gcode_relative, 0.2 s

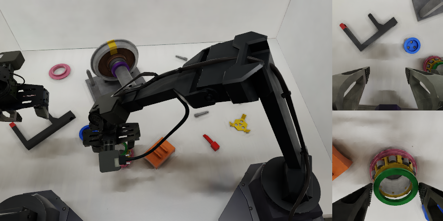R 207 103 66, 1 2 -100, 0 100 2, 61. L 259 293 204, 16 1 -99, -2 -100 -1, 62. Camera -119 -3 715, 56 -8 -83, -15 -99 -1

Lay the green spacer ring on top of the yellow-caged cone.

T1 G91 G1 X-0.4 Y0.5 Z-4.4 A0.0 B0.0 C0.0 S20.3
T2 G91 G1 X0.0 Y0.0 Z0.0 A0.0 B0.0 C0.0 S62.6
